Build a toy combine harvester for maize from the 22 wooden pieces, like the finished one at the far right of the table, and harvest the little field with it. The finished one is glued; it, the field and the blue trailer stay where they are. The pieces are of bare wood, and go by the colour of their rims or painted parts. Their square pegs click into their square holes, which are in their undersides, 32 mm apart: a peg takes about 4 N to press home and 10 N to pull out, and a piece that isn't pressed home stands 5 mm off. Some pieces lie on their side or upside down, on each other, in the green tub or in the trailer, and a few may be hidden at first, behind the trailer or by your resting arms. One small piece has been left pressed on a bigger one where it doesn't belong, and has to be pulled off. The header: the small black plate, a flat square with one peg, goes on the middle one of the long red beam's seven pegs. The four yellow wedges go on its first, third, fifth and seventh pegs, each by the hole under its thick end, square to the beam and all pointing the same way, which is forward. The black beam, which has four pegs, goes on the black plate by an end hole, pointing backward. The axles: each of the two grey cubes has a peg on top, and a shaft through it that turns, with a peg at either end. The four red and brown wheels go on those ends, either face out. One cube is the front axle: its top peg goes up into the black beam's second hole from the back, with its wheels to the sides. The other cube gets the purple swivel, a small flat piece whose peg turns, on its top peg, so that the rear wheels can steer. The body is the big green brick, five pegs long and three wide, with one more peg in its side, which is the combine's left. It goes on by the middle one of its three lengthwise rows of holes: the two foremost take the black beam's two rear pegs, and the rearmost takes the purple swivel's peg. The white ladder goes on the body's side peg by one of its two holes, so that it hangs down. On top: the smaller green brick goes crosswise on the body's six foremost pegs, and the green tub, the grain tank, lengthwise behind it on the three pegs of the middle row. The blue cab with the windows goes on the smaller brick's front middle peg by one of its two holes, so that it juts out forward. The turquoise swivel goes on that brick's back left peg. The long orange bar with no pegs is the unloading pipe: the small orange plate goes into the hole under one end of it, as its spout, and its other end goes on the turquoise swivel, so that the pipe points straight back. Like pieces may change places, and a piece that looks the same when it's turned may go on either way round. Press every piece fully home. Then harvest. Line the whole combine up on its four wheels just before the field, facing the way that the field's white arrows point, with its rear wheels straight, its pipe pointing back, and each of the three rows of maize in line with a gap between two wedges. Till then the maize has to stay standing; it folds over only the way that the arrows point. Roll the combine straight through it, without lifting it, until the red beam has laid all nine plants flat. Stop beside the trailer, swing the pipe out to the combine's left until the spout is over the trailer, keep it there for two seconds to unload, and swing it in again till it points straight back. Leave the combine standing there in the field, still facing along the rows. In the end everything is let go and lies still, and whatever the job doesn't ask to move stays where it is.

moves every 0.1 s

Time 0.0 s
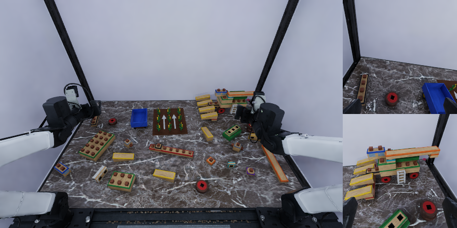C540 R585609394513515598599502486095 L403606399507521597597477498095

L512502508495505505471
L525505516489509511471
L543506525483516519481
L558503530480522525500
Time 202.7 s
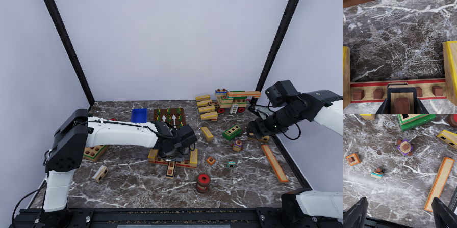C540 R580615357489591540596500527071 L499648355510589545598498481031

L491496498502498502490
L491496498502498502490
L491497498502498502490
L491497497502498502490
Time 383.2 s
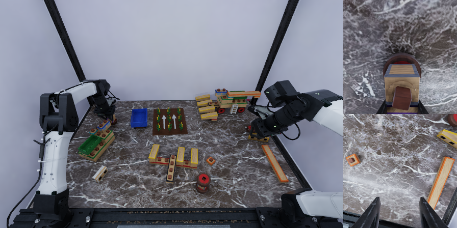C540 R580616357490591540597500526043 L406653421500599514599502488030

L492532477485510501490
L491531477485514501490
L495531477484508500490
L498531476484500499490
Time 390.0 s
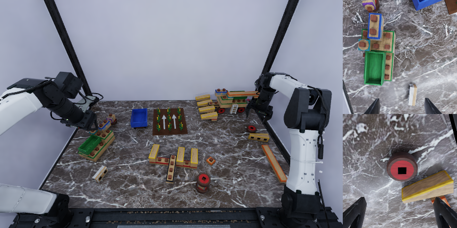C540 R609645406500600501582500443075 L415611362510592537596500473051

R502515499499504500500 L504520474504501498500
R502508499499503500500 L504516491
R502506498498503500500 L503514501
R502505496497503500500 L504511507
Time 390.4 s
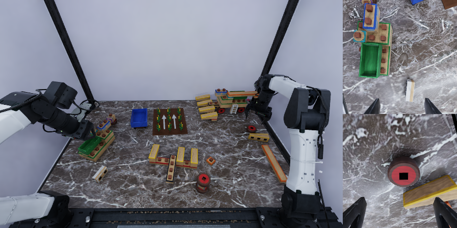C540 R609646407501600502581501442075 L415613356512590541596499473051

R502505495497503500500 L504511507
R501505495498502500500 L503512506497500501500
R501503496 L503512505497500501500
R501502497 L503512504497500501500
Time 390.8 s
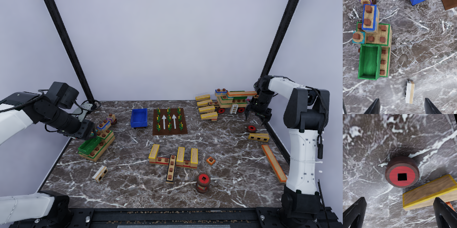C540 R609648406500600500580500441075 L415614357512591541596499473051

R501499499 L502508503
L501503502
hold
hold
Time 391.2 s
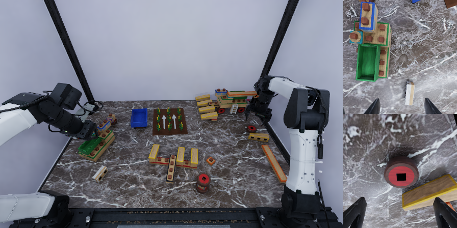C540 R609648406500600500580500440075 L416616358511591540596499473051

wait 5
R501504500
R502509499
R502517499500499500500
R502522499
R502524502
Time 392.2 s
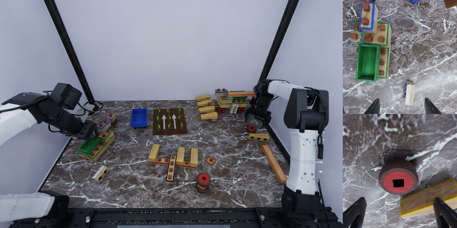C540 R609652405500600498580499440075 L416616358511591540596500473051

R502526503
R501523505
R501521505
R500516504
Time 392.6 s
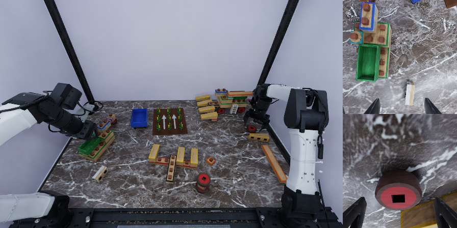C540 R610658405500600500580500440075 L416616358511591540596500473051

R500514502
R500511500
R500509499
R500509498
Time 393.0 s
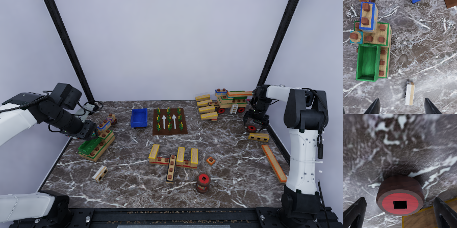C540 R610659406501600502580501440075 L416616358511591540596500473051

R500509498498498500500
R500508498498498500500
R500505498
R500502499
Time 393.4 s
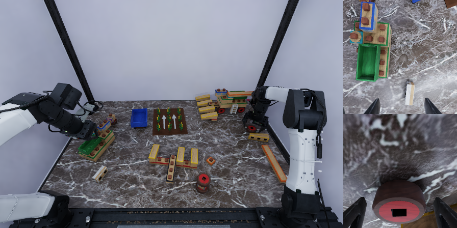C540 R610661406500600500580500441075 L416616358511591540596500473051

hold
hold
hold
R500499500500500500460 L508486502498500495535
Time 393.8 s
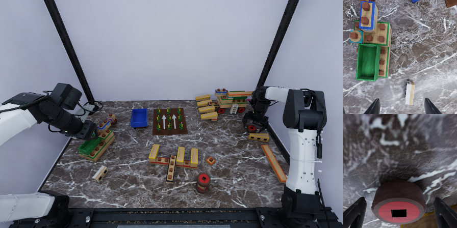C540 R610661406500600500581500441068 L416616357511591539596499473057

R500499500500500500460 L516472505496500490535
R500499500500500500460 L531458509492499480522
R500499500500500500460 L544453509489498472500
R499480502501500500460 L554465506483497465500
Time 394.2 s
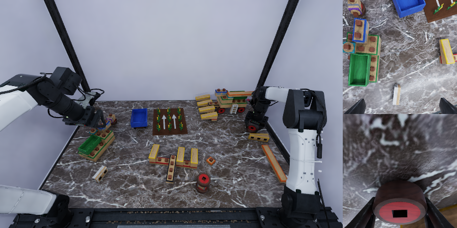C540 R610661406500600500581500441051 L424603363525590536595484475085

R497461503502499500460 L560476503478497460500
R491436509507497500490 L561483502475498458500
R484417514512495499490 L561481503474498456500
R477404510515494499490 L559474506474498456500
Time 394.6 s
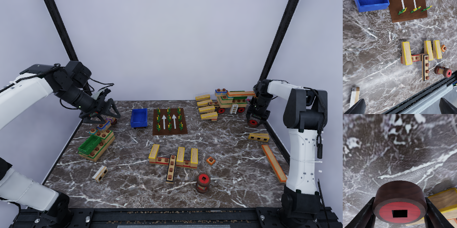C540 R609650409501600504582502442051 L440601365554583516584448486085

R471396506516493500490 L556467508474498455500
R468395498517492500490 L550462511474499456500
R470398492516492500490 L544460512475500458500
R471405482515492501490 L537462511477501462500
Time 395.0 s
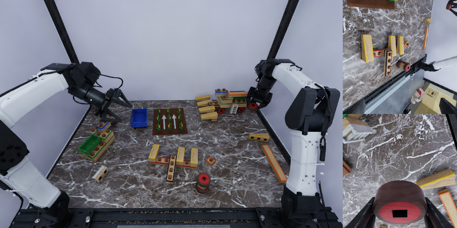C540 R601622412501598521586510449051 L454596368579561498561421506085

R471406477515492501490 L532464510479501465500
R465411478518490502490 L530472505486501473500
R458413481521488503490 L529479502492501480500
R444437501523485504490 L522484500496502486500
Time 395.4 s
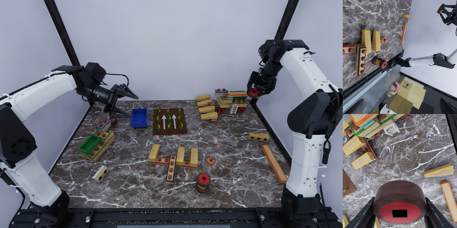C540 R591599408498593537590518460051 L461592371590544492544412519085

R434458521525483505490 L515489496498502490500
R425478537526482506490 L507488497499502492500
R421488546528481507490 L503491497499502493500
R418485546530481508490 L502491495500502493500
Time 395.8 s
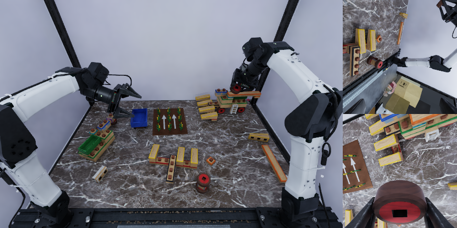C540 R570599414488587548595525480051 L464591371591541492542411521085

R415475543534481510490 L502492495500502494500
R411465536536481513490 L501493496500502495500
R408462528536481514490 L500492496501501496500
R407457517537481516490 L500493497501501497500
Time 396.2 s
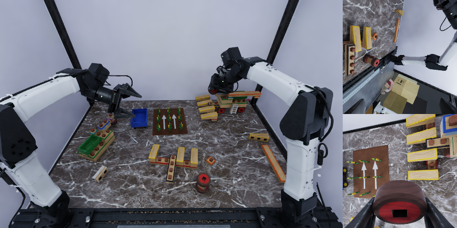C540 R546604422473574561595532503051 L465590371592537490538410521085

R407451509537481518490 L499495498
R408447498537481519490 L499497499
R409442491537481521490
R412440480536480522490
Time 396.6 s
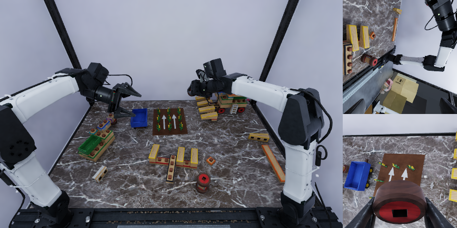C540 R519606420454557568588538528051 L465589370593535489537409520085

R415438471536480524490
R422435460535480525490
R427433452534480526490
R434432443534480528490
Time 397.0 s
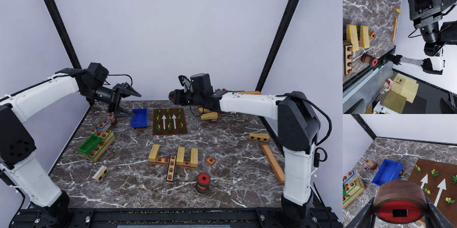C540 R495605408434535566575541552051 L465589370593535489537409520085

R439432437533480530490
R448439429532481531490
R455445424531481532490
R469450426529483532490
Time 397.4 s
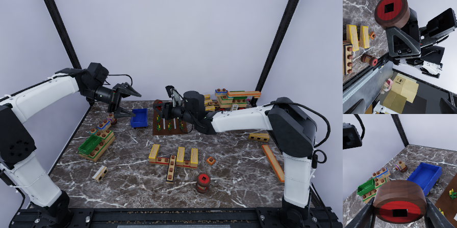C540 R479604388418510557555541573051 L465589370593535489537409520085

R479453431527485531490
R490457446522488527490
R495463457518491523490
R499467472514494518490
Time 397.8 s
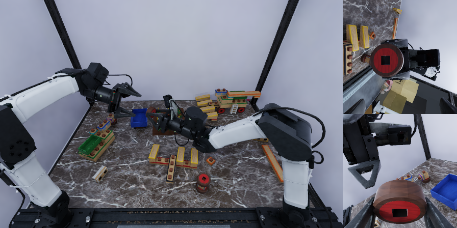C540 R474600374413487547540537584051 L465589370593535489537409520085

R501469481511496514490
R501473487508497510490
R501478490506497508490
R500482490505497506490
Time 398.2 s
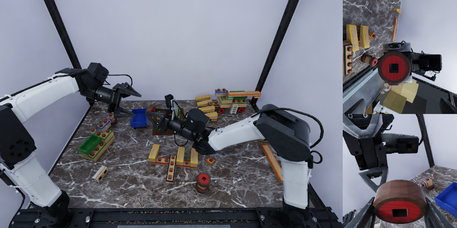C540 R474597372414480546537536586051 L465589370593535489537409520086

R500483490505497506490
R500486491504497505490
R499489493503498504490
R500494495
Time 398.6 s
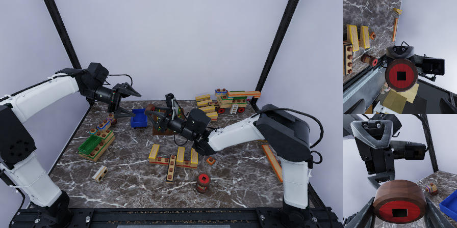C540 R474593370413475543534534588051 L465589370593535490537409520086

R500497498
hold
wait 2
L504501500501500500500
L507504500503501499500
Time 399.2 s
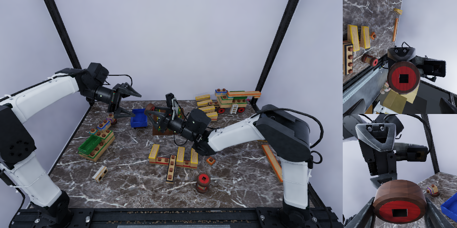C540 R474593370414474543533534588051 L465589370593536490537409520086

L512505501503501499500
L516506500504501499500
L519505500504501499500
L518505501503500499500
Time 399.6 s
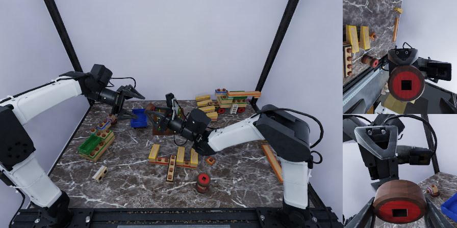C540 R474593370414474543533534588051 L468591369593536489538409519086

L517503502503500499500
L516503503503500499500
L516504502
L516505502
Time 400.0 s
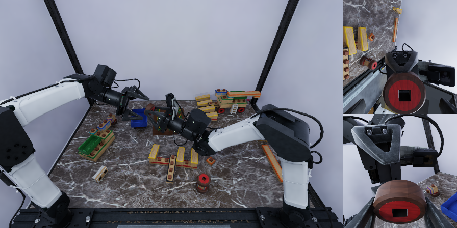C540 R474593370413474543533534588051 L472592369593536489537409518086

L516505501
L516503501
L513502501
L508501502
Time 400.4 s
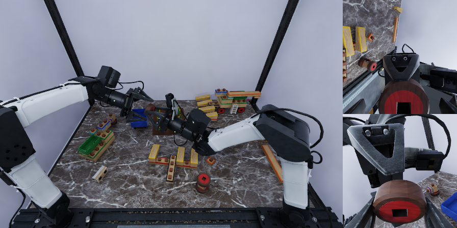C540 R474593370413474543533534588051 L476593368593536489538409518086

L505500503
L503500502
L503500502
L503500501
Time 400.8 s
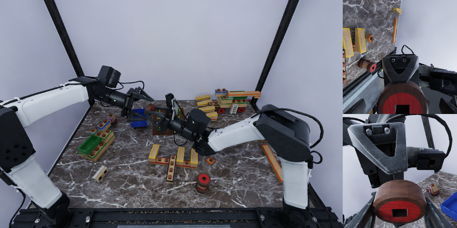C540 R474593370413474543533534588051 L476593369593536490537409518086

L503500501
L502500500
hold
hold
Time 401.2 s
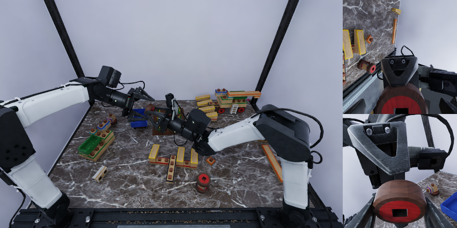C540 R474593370413474543533534588051 L477593369593535490537408517086

hold
hold
L500500500500500500460
L500500499500500500460
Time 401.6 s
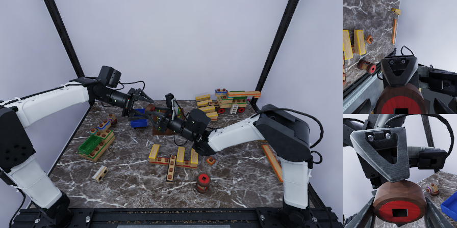C540 R474593370413474543533534588051 L477593369593535490537408516062

L500500499499500500460
L500500500500500500460
L500500500500500499460
L500500500500500500460
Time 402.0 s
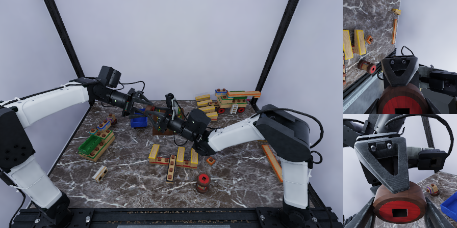C540 R474593370413474543533534588051 L477593369593536490537408516051

hold
hold
hold
hold
R500499500500500500514
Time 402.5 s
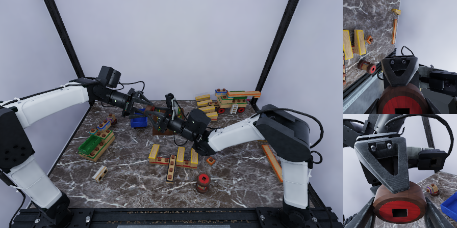C540 R474593370413474543533534588051 L477593369593535491537408516051

R500499500500500500514
R500499500500500500513
hold
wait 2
R516504493
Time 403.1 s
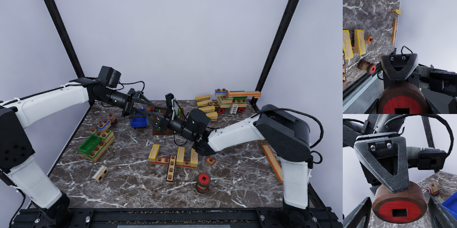C540 R474593370413474543533534588063 L477593369593535491537408517051

R531509486
R547513505497506491500
R553507528495513485500
R558503552492518478500 L495503516506497503490
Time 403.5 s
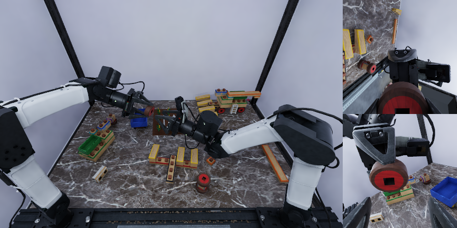C540 R486595370414484548541534585063 L477594369593536490537409517051

R561514562488522471500 L490506532512494507490
R564533556482521465500 L479512553520492514490
R565543550478521462500 L469522569525490519490
R573542535476519463500 L457531574526490525490
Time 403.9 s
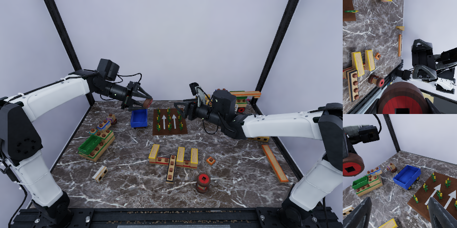C540 R507597386425513565565529570063 L473593383589545504545411503051

R581537524476519464500 L449535570526491529490
R586532507476517467500 L443535563525494532490
R587529496475516468500 L438533558524497534490
R587527483474514470500 L432534553521499537490
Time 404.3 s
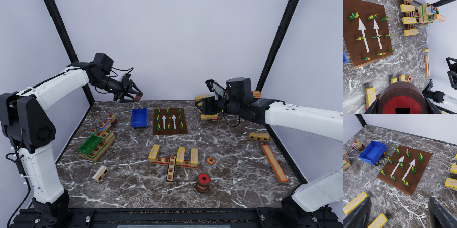C540 R531601389445545570583520552063 L458599402574563524567427487051

R586526474474513472500 L427535549518501538490
R583524463474512474500 L422536541514504540490
R581523455474511475500 L419536535511506541490
R576524448474510477500 L419542530507507540490
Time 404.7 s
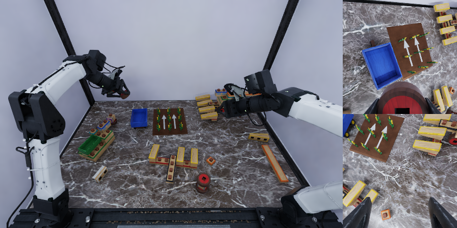C540 R555604380465569563592511538063 L437606417549579536587456476051

R573527443474509478500 L421548526505508539490
R564532443475508481500 L430561523501509534490
R556534445476507483500 L438569523500509530490
R543533455479505486500 L449569520499508525490
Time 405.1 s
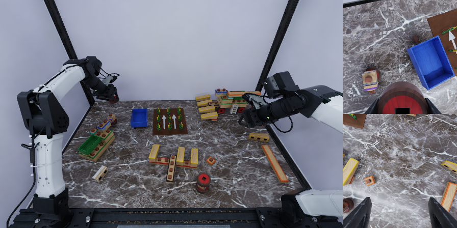C540 R573608364480583552595504530063 L419621423527590535594484469051

R534533462481504488500 L455567518500507521490
R522526476485503491500 L466556515501505516490
R514520486489502494500 L475546513502503511490
R509515493493502495500 L480533512502502508490
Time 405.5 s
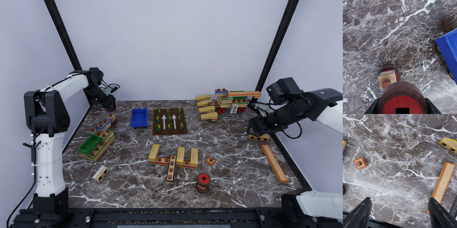C540 R578612357486589543596502528063 L412635425517593532593496464051

R507513496494502496500 L482526510502501505490
R507512497495502496500 L482522508501500504490
R506511498495502496500 L481522504500499503490
R506510499496502497500 L484520503499499503490
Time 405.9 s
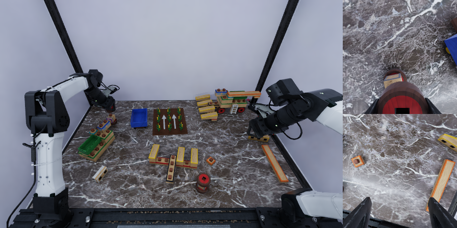C540 R579613356487590542596501527063 L409637427515593534593498463051

R504508500497501498500 L487519502
R503504500 L490516502
R501502500 L490516501
L490516501
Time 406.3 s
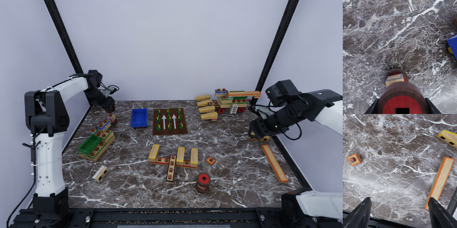C540 R580615356489591540596500526063 L409638427515593535593499463051

L490516501
L491515500
L493511500
L497504500
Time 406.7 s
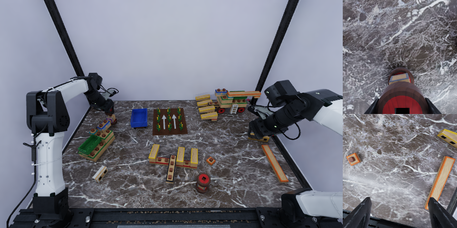C540 R580615356489591539596500527063 L407642427513594533593500464051

hold
L501497500
L501498500
L502498500
L502498500
L501498499
L501498500
L501498500
L501498500
L500498500
hold
L501498500
L501498500
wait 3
L500501500501500499490
L500504499
L501507499502499498490
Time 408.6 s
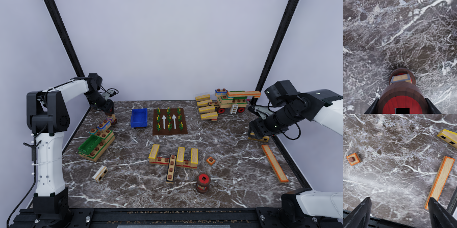C540 R580615356489591539596500527063 L406644427513594533593500464051

L501508500503499498490
L501502502504499498490
L501497502503500498490
L501497500
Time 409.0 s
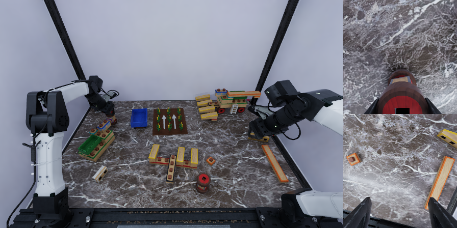C540 R580615356489591539596500527063 L406646427513593534593500464051

L501496499
L501497499
L501497499
L501496500
L500495500
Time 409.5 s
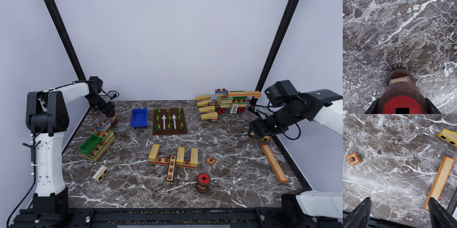C540 R580615356489591539596500527063 L407646427514593534593499464051

L500493501
L500494501
L500494501
L500496501
